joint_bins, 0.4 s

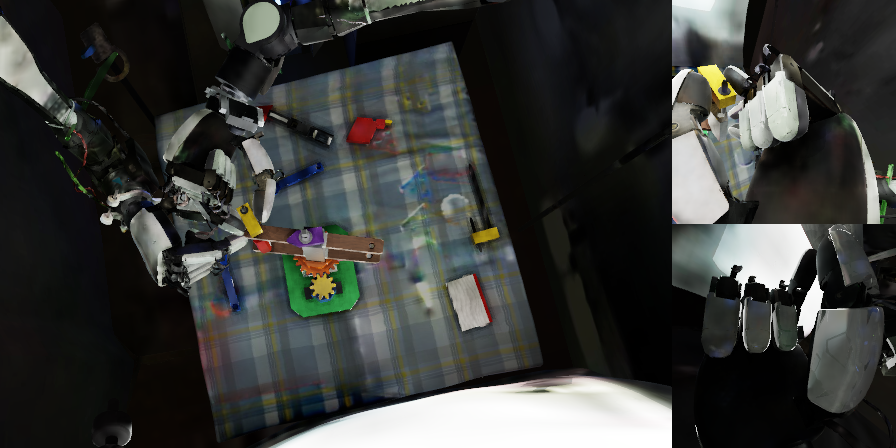R joints -62 -77 80 21 87 4, 455 -134 128, 1 90 43, -94 16 -31, 4, tips 40 89 68, 40 58 74, 22 77 8, 37 76 -6, 51 75 -20. L joints 20 -101 54 105 49 65, 462 -113 210, 84 26 -48, 30 -95 -1, 14, tips 45 -88 66, 42 -46 68, 27 -70 9, 41 -69 -5, 55 -66 -17. Camera 666 -52 1104, -19 5 -98, 23 97 0

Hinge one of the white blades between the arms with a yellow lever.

128 128 128 128 128 128 6 128 128 128 128 128 128 128 128 128 128 128 128 128 128 128 131 136 124 137 114 122 0 128 128 128 128 128 128 128 128 128 128 128 128 128 128 128
